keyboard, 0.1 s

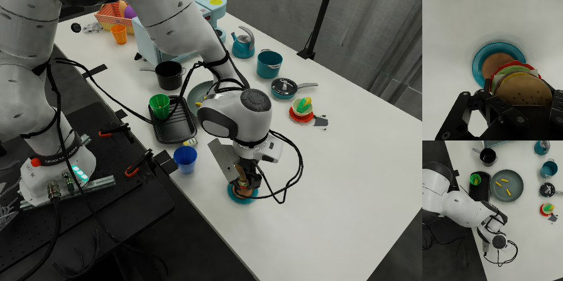R 109 750 441, 3 100 1, -41 0 91, 78. Camera 791, 0 78 62, 100 0 0

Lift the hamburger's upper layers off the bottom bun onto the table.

> a1 w15 e1 x40
